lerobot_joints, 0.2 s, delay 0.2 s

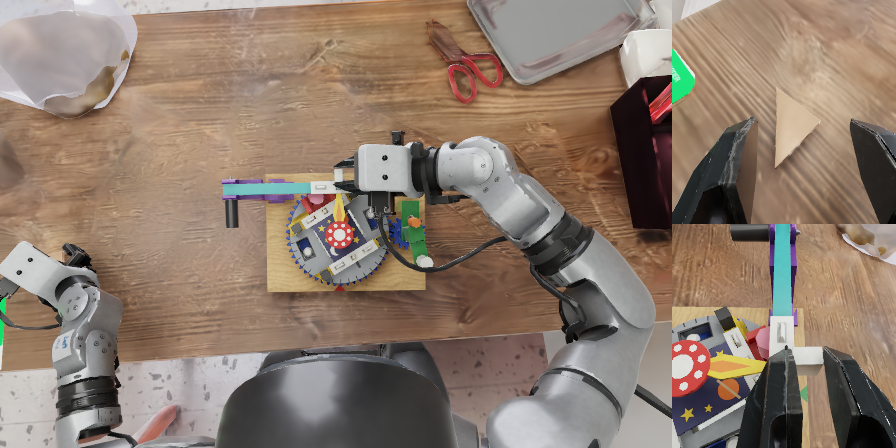R joints -52 -49 37 -6 29 19 48, 309 -10 175, 18 83 -53, 96 -3 28, 16. L joints 2 44 12 6 -65 18 43, 244 426 35, 51 65 -56, 79 -61 0, 51. Camera 106 9 737, 24 -1 -97, -5 -100 0
{"right_j1.pos": -51.7, "right_j2.pos": -48.9, "right_j3.pos": 37.2, "right_j4.pos": -5.5, "right_j5.pos": 28.8, "right_j6.pos": 18.7, "right_j7.pos": 48.1, "right_grip.pos": 20, "left_j1.pos": 2.0, "left_j2.pos": 43.9, "left_j3.pos": 12.3, "left_j4.pos": 5.7, "left_j5.pos": -64.5, "left_j6.pos": 17.9, "left_j7.pos": 42.8, "left_grip.pos": 64}

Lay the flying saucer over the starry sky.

{"right_j1.pos": -51.7, "right_j2.pos": -48.7, "right_j3.pos": 37.3, "right_j4.pos": -4.9, "right_j5.pos": 28.5, "right_j6.pos": 18.0, "right_j7.pos": 48.3, "right_grip.pos": 36, "left_j1.pos": 2.0, "left_j2.pos": 43.9, "left_j3.pos": 12.3, "left_j4.pos": 5.7, "left_j5.pos": -64.5, "left_j6.pos": 17.9, "left_j7.pos": 42.8, "left_grip.pos": 66}
